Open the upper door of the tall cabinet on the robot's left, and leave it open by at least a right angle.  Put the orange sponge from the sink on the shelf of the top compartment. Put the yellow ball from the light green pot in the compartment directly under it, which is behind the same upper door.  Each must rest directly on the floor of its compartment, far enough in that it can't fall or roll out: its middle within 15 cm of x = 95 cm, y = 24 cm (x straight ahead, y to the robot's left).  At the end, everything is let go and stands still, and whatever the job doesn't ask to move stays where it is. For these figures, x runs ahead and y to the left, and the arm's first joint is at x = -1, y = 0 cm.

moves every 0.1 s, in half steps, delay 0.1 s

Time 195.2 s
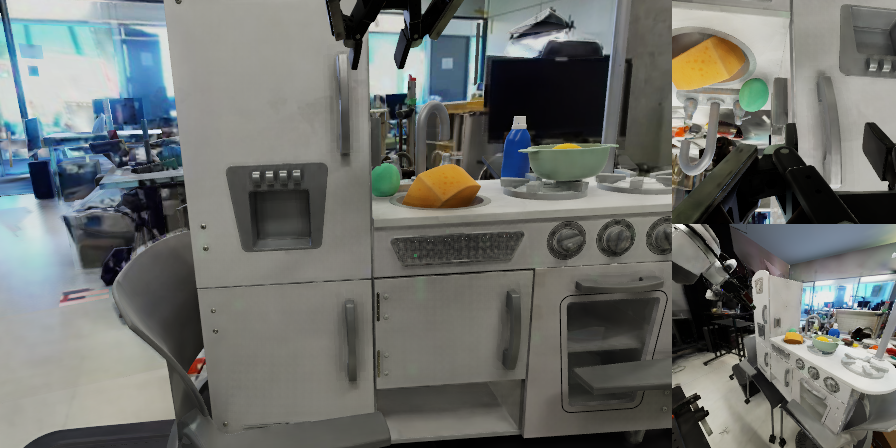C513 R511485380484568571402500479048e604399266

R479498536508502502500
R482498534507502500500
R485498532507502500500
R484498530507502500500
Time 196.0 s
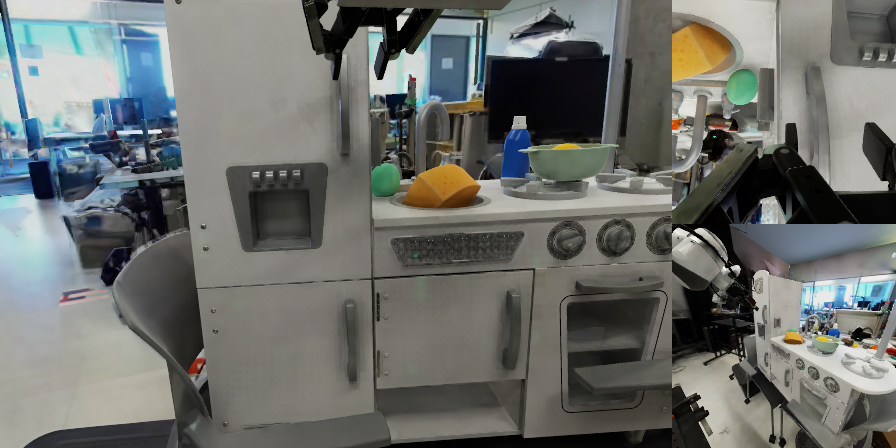C513 R506487385483566573402499479048e602402272

R499492516506504498500
R499490513506502498500
R499492513
R502492513
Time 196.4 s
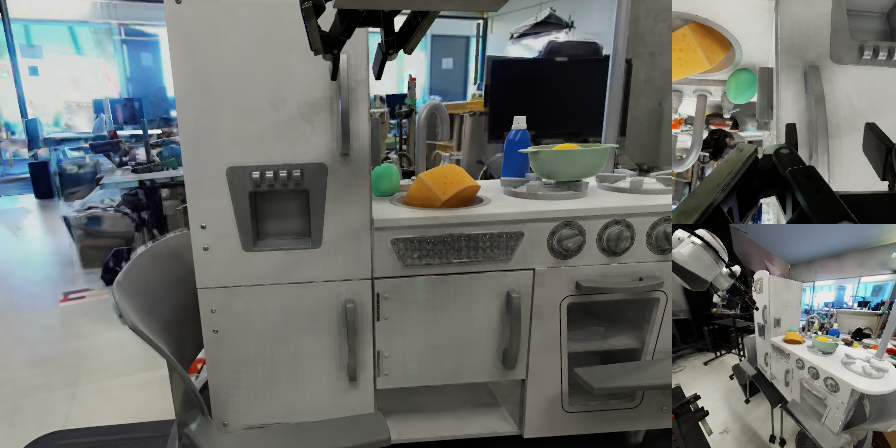C513 R506487385484566573402499479048e602403273

R501492512
R501492512
R499492513
R499492513
R500494510
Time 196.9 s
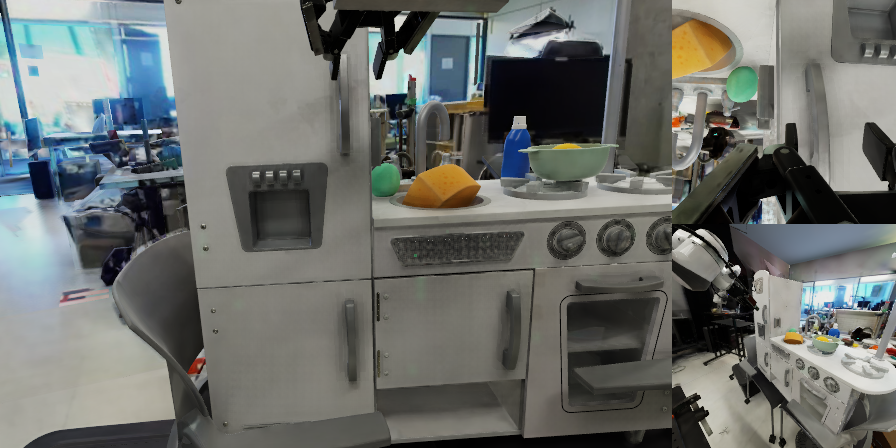C513 R506486385484565574402499479048e602403273

R500494510
R500494507
R500494507
R500496507
R500496507
R501496509
R501496509
R501496509
R500496507
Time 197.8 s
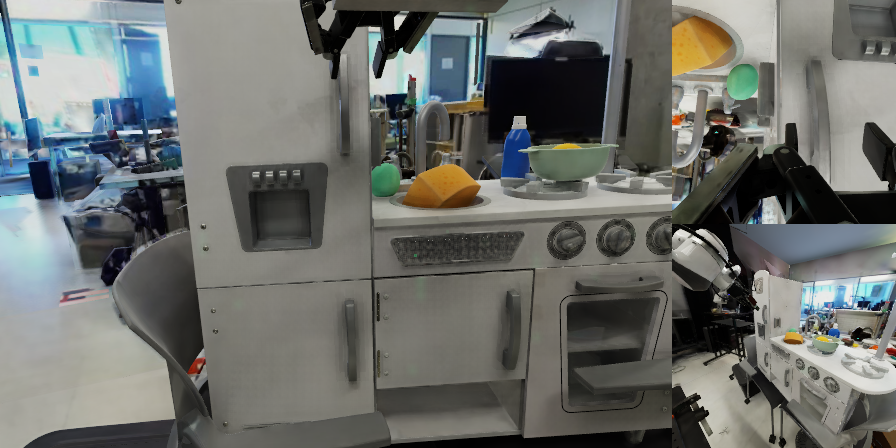C513 R506486386484565575402500480048e601403273

R498498504
hold
hold
hold
